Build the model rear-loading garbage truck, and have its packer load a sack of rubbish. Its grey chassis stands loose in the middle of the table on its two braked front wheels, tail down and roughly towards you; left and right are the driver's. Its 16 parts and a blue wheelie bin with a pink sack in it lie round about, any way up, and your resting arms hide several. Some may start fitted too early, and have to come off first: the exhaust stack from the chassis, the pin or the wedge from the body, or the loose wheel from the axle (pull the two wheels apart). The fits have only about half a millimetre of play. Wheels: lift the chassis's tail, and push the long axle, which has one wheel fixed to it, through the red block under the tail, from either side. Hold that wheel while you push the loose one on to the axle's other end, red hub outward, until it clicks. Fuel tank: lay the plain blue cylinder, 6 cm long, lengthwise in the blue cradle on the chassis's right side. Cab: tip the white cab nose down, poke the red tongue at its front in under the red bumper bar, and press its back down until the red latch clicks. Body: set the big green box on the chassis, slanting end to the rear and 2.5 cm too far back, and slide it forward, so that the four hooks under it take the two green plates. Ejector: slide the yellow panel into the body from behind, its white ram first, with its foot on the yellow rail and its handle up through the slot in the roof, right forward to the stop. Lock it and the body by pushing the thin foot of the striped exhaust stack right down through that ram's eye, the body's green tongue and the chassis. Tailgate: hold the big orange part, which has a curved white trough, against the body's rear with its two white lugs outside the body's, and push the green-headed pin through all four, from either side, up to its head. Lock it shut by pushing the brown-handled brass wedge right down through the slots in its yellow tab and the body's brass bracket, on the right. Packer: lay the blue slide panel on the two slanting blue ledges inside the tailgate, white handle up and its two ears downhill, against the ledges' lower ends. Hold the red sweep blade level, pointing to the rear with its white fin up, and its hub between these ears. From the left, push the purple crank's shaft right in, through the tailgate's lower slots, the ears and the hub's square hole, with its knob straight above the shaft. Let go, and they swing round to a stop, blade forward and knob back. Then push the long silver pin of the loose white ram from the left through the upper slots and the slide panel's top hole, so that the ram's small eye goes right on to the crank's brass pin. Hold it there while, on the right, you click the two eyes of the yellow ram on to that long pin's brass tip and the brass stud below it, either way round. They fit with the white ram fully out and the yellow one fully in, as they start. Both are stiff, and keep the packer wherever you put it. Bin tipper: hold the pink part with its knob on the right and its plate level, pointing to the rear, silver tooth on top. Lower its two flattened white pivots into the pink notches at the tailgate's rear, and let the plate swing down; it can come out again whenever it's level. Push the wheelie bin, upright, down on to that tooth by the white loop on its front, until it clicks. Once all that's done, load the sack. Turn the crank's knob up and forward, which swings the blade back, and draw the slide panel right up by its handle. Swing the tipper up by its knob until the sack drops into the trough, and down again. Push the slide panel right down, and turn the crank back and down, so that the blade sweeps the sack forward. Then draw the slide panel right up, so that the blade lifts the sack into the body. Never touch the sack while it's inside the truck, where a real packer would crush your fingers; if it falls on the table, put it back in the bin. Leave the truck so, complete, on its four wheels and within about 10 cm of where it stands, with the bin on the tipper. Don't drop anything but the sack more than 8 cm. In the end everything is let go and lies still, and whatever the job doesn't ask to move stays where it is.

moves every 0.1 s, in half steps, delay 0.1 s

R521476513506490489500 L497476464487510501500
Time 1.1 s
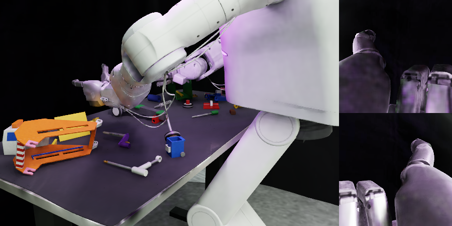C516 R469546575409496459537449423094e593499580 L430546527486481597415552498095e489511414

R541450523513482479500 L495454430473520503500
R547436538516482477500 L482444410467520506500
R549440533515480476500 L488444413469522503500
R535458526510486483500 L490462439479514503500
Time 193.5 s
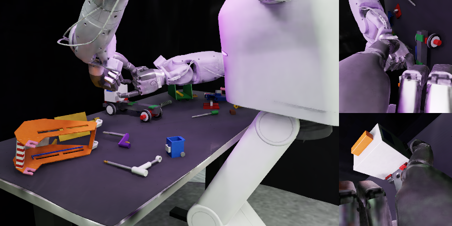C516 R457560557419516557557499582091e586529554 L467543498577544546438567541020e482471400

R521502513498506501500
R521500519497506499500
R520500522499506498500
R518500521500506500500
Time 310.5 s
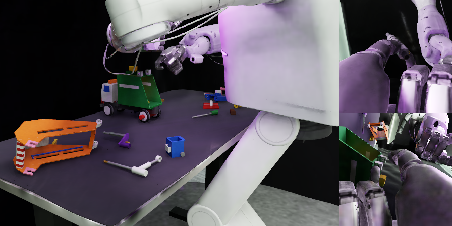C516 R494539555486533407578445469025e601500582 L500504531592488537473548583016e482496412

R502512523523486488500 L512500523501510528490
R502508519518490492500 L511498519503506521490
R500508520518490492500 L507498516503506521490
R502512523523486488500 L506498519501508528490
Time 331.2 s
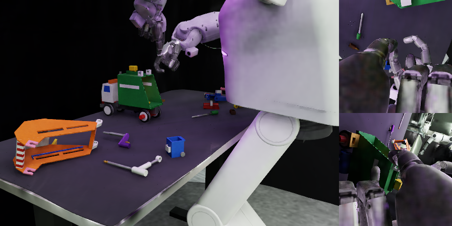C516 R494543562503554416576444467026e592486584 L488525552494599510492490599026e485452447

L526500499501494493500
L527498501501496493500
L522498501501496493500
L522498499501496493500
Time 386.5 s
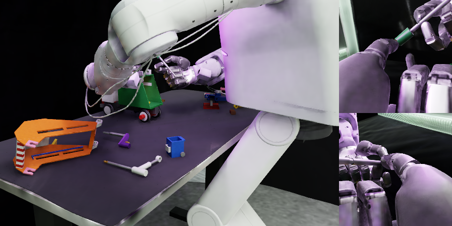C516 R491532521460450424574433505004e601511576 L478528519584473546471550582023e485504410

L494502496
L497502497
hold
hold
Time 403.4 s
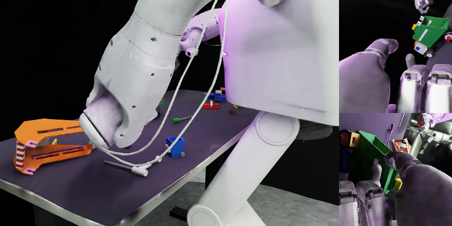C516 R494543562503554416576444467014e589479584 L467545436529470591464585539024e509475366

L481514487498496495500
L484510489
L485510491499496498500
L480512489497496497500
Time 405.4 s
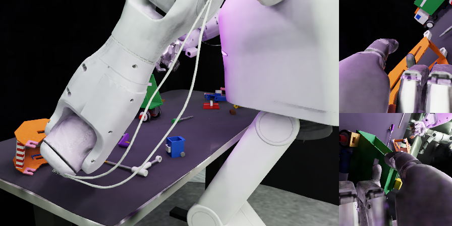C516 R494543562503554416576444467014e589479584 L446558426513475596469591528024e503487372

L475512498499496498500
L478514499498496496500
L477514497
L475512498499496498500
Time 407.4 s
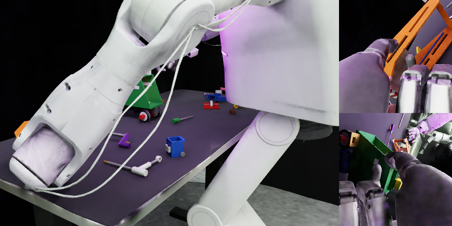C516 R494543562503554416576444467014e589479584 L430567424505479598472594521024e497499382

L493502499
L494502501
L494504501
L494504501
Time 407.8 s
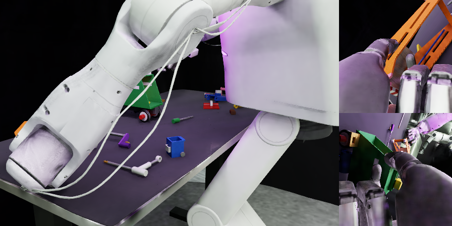C516 R494543562503554416576444467014e589479584 L428568424505479598472594521024e497500383

L496504500499498498500
L496504500
L496502500
hold
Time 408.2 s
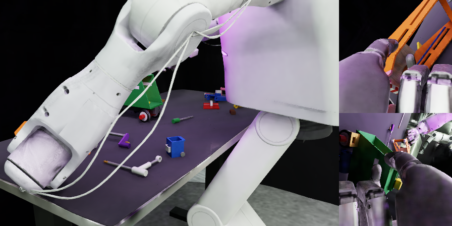C516 R494543562503554416576444467014e589479584 L427569424504479598473594521024e497501384

hold
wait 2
L499498503
L500498504
L501500506
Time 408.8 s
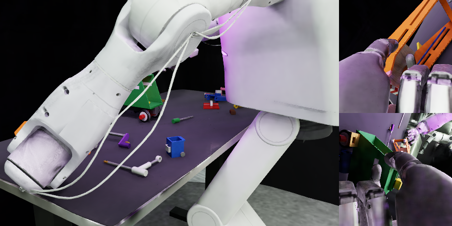C516 R494543562503554416576444467014e589479584 L427568424504479598473594521024e497501384

L501500508
L499498507
L498498505
L501498506
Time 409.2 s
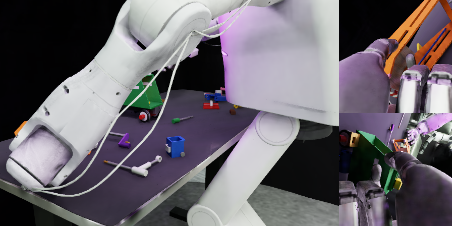C516 R494543562503554416576444467014e589479584 L427568426504479598473594521024e497500384

L501498508
L501498506
L501500506
L501500506
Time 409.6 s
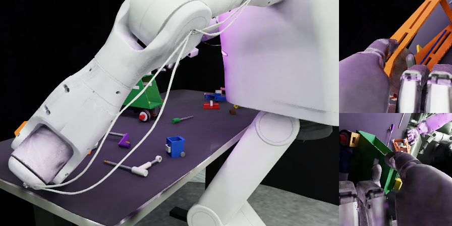C516 R494543562503554416576444467014e589479584 L428568427504479598473594521024e497500384

L499498507
L499498507
L501498506
L501498506
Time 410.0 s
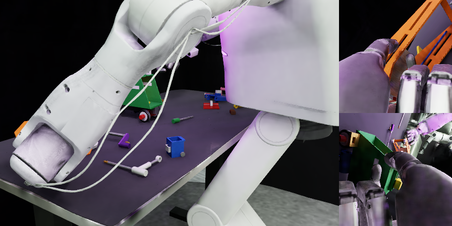C516 R494543562503554416576444467014e589479584 L428568429504479598473594521024e497499383

L499498507
L499498507e507506495
L501498506e508504494
L504502505
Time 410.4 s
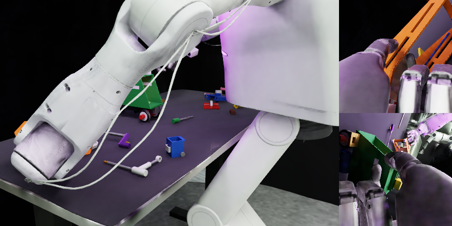C516 R494543562503554416576444467014e589479584 L428567430504479598473594521024e497499383

L501500506
L499498507
L499498507
L501498506
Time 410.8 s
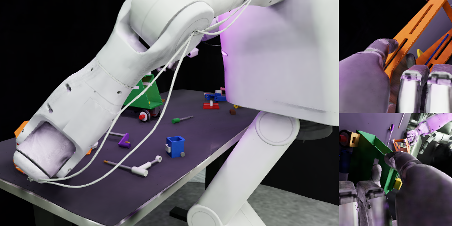C516 R494543562503554416576444467014e589479584 L428567431503479598473594521024e497499382

L501498506
L501498506
L501498506
L501498506
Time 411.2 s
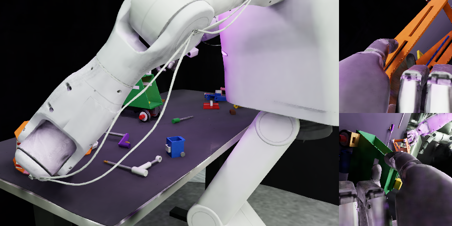C516 R494543562503554416576444467014e589479584 L428567433504479598473594521024e497499382

hold
hold
hold
hold
L498500501500500500475
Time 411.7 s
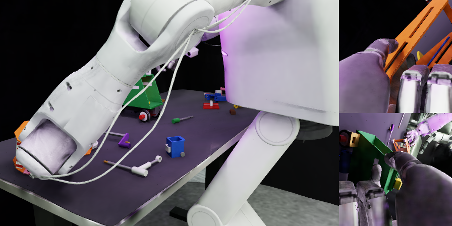C516 R494543562503554416576444467014e589479584 L428567433504479598473594521024e497498382

L500500500500500500475
hold
hold
hold
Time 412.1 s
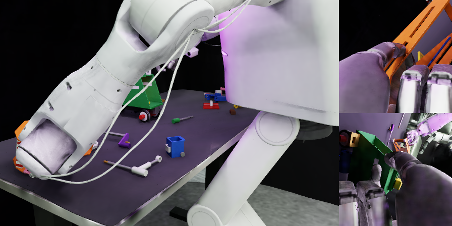C516 R494543562503554416576444467014e589479584 L428567433504479598473594521002e497498381

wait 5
R500500500500500500540 L500488500
R500500500500500500540 L500476500
R500500500500500500540 L497470499
R500500500500500500540 L497478499
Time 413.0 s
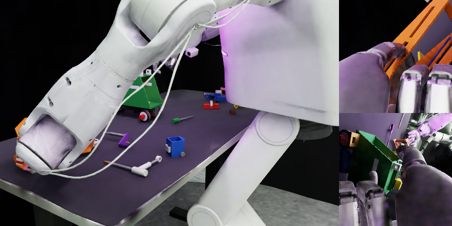C516 R494543562503554416576444467062e589479584 L428563433504480598473594521002e498495380

R500500500500500500530 L502482505503500497500
R500500500500500500512 L508480514505500491500
L510480517505498491500
L512480517505498491500
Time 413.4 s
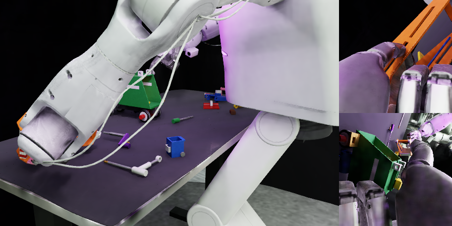C516 R494543562503554416576444467091e589479584 L430559436502477597478595523002e499492377

L512480517505500491500
L507484512504500494500
L508486514505500491500
L513488519506500489500
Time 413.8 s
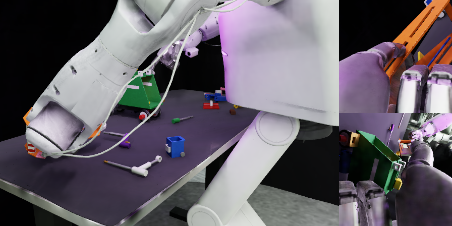C516 R494543562503554416576444467091e589479584 L432556439501474596484595526002e500490375

L513488520506500489500
L513488520506500489500
L513488520507498490500
L513488519505498491500
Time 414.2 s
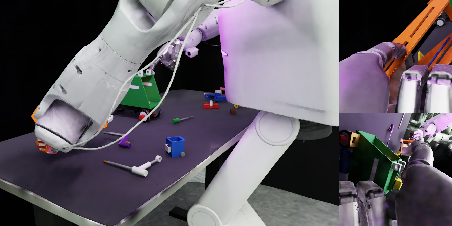C516 R494543562503554416576444467091e589479584 L436554444498469595492595530002e501488374

L513490519504500489500
L513490520506500489500
L514490522506500489500
L515490520506500489500
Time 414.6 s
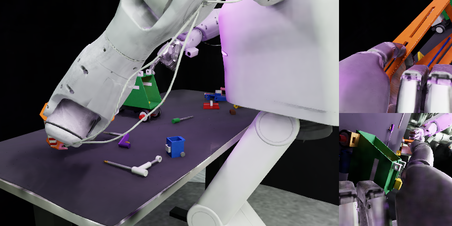C516 R494543562503554416576444467091e589479584 L439552448495466594500594534002e501487373

L513488520506500489500
L512492517505500491500
L513492519505500491500
L513492520506500489500
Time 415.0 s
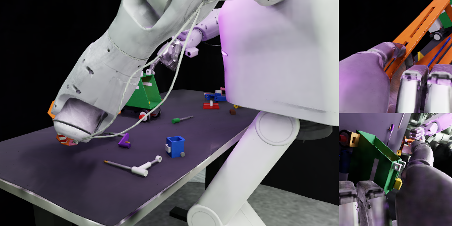C516 R494543562503554416576444467091e589479584 L442551452493463593507593537002e502486373

L514490522506498489500
L516490521506498489500
L515490520506500489500
L512492517505500491500
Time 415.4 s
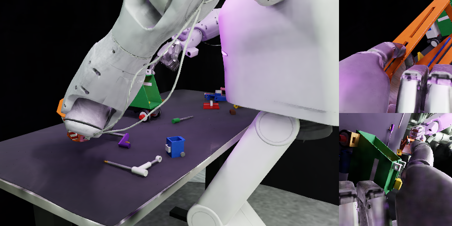C516 R494543562503554416576444467091e589479584 L445549456489460591515590541002e502486373

L510492517505500491500
L513492520506500489500
L517492523506500489500
L517492523506500489500
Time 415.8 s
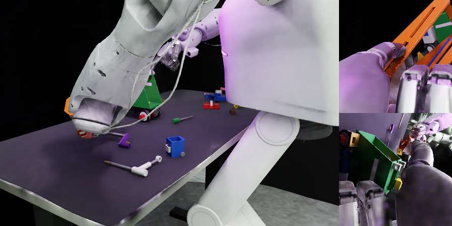C516 R494543562503554416576444467091e589479584 L448548460485458589522587545002e502486373

L514492522506500489500
L512494517505500491500
L512494517504500489500
L513494520506500489500
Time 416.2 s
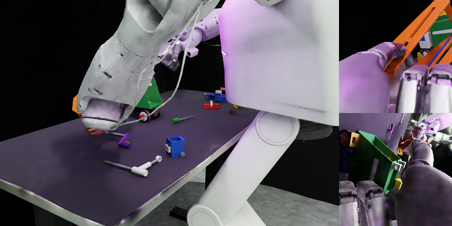C516 R494543562503554416576444467091e589479584 L451546464482456588529583547002e502486373

L517492523506500489500
L517492523505500487500
L516492521508500488500
L512494517505500491500
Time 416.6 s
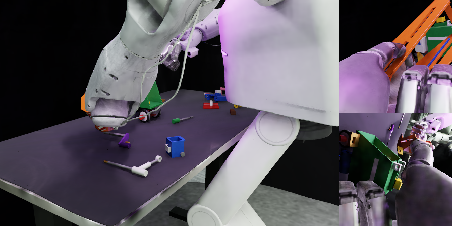C516 R494543562503554416576444467091e589479584 L454545469478454586536578551002e501486373

L513496519505500491500
L514494522506500489500
L517494523506500489500
L516494521506500489500
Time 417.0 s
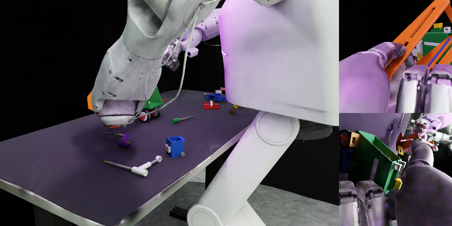C516 R494543562503554416576444467091e589479584 L457544473474453584542573554002e501487374

L517494523505500487500
L513496519504500489500
L512496517505500491500
L515494520506500489500
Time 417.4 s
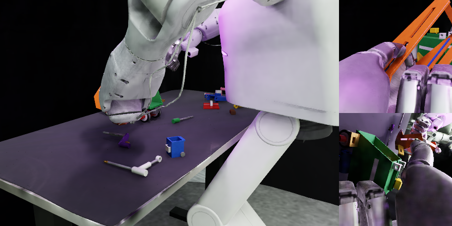C516 R494543562503554416576444467091e589479584 L460543477470452582547568557002e500488374

L517494523508500488500
L517494523506500489500
L517494523506500489500
L512496517505500491500
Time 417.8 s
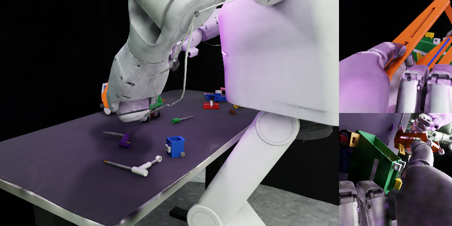C516 R494543562503554416576444467091e589479584 L464542482466451580553560560002e500490376

L512498517505500491500
L515496520506500489500
L517496523505500487500
L517496523505500487500
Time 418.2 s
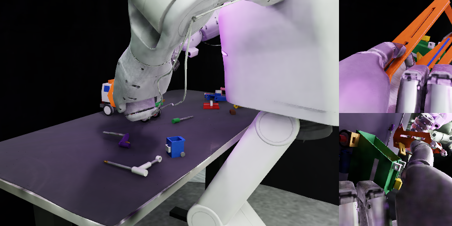C516 R494543562503554416576444467091e589479584 L467541486462451578558554562002e499491377

L517494523508500488500
L512496517505500491500
L512498517505498491500
L514498522506498489500
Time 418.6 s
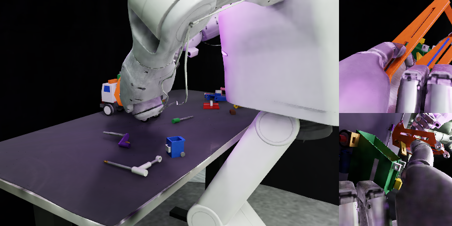C516 R494543562503554416576444467091e589479584 L470541490457451576561547564002e498494378

L518496525506500489500
L517496523505500487500
L517496523507500486500
L512498517505500491500
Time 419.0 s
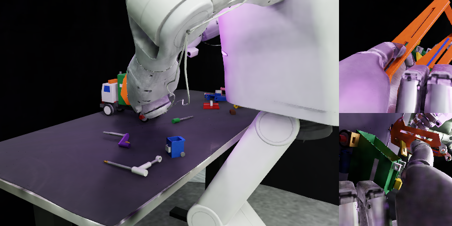C516 R494543562503554416576444467091e589479584 L473540495452453574565538566002e497496380

L512498517505500491500
L515496520506500489500
L519496522506500489500
L517498523506500489500
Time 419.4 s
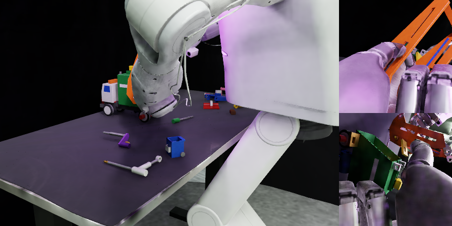C516 R494543562503554416576444467091e589479584 L476540499449454572568531567002e497499383

L517496523508500488500
L512496517505500491500
L512498517505500491500
L513500520506500489500
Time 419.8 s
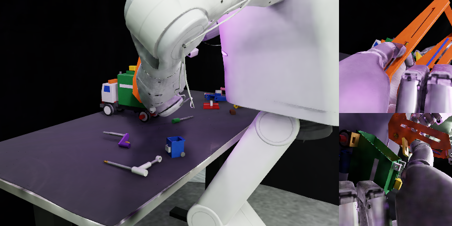C516 R494543562503554416576444467091e589479584 L479540503445455571569523568002e496502385

L517500523505500487500
L517498523505500487500
L519498524508500488500
L514498516505500491500
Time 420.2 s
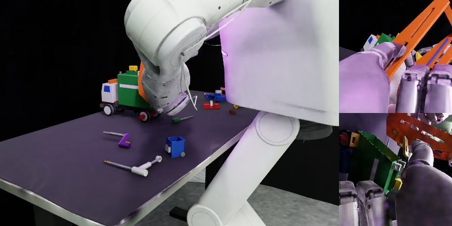C516 R494543562503554416576444467091e589479584 L483540508441457569571513569002e496505388

L512500517505500491500
L513500520506500489500
L517500523506500489500
L517500523506500489500
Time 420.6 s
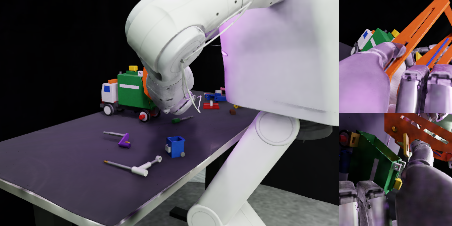C516 R494543562503554416576444467091e589479584 L486540512438459567572505569002e496508391

L517502523507500486500
L512500517505500491500
R500488500502498499500 L505498507
R500476500
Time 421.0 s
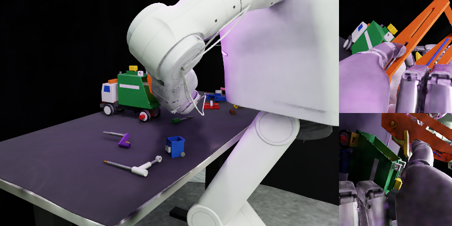C516 R494542562503554416576444467091e589478584 L488540515436461566572499569002e496511394

R498470501503498501500
R500470500503496503500
R500470500
R500472500503498501500
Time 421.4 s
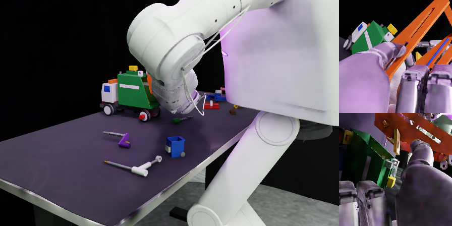C516 R494536562505555417577445468091e590476585 L488540515436461566572499569002e496511394

R500472500503498503500
R498474501503498503500
R499474503503498501500
R501472502503496501500
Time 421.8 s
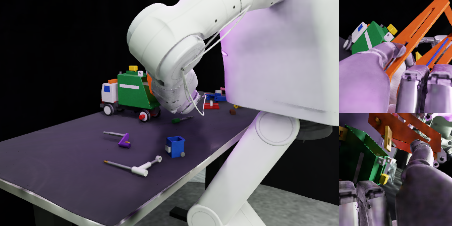C516 R494531562505557418578447468091e591473585 L488540515436461566572499569002e496511394

R500472500
R500472500504498500500
R500470500505498502500
R500470500
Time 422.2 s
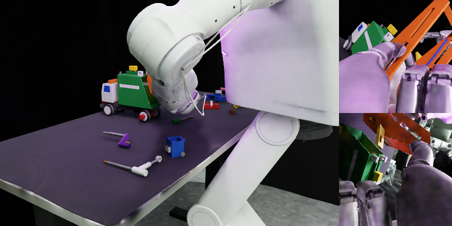C516 R494524562506560420580449468091e592471585 L488540515436461566572499569002e496511394

R500472500503498501500
R500474500503496501500
R500474500503496501500
R500472500503496503500
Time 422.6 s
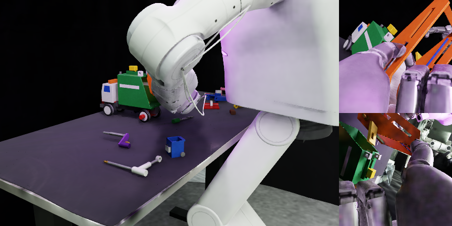C516 R494519562507561421581450469091e593468585 L488540515436461566572499569002e496511394

R499470498503496503500
R500472500505496502500
R500472500505496502500
R499472498
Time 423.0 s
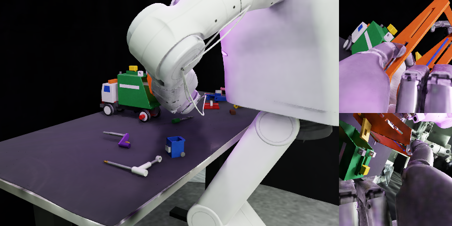C516 R494513561509563423582452470091e593465585 L488540515436461566572499569002e496511394

R499472498503498503500e500474496
R500474500503496503500e500474496
R499474494509492505500
R501478488513490505500
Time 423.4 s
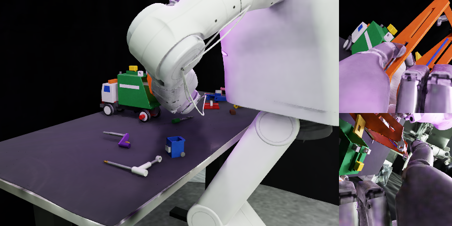C516 R494508561510567426584455471091e593461585 L488540515436461566572499569002e496511394

R501474487514488507500
R501474487512488508500
R502478479515484509500
R503484477519482509500
